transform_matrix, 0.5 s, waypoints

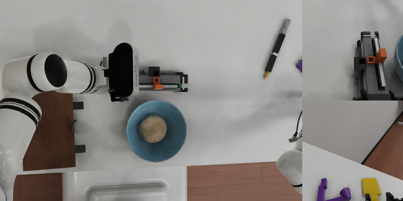R 299 -471 39, 46 -65 -60, -81 -58 0, 32. L 341 82 45, 1 -54 -84, -100 -2 1, 44. Camera 303 205 854, 0 -22 -98, 1 -98 22
right matrix: 0.355 -0.811 0.464 0.299 -0.488 -0.584 -0.648 -0.471 0.797 0.004 -0.604 0.039; gripper: 0.032
left matrix: 0.021 -1.000 0.006 0.341 -0.840 -0.021 -0.543 0.082 0.543 0.007 -0.840 0.045; gripper: 0.044

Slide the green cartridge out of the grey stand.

right matrix: 0.326 -0.918 0.228 0.318 -0.873 -0.385 -0.299 -0.302 0.362 -0.102 -0.927 0.134; gripper: 0.024
left matrix: 0.021 -1.000 0.007 0.341 -0.839 -0.022 -0.543 0.082 0.543 0.005 -0.840 0.045; gripper: 0.000
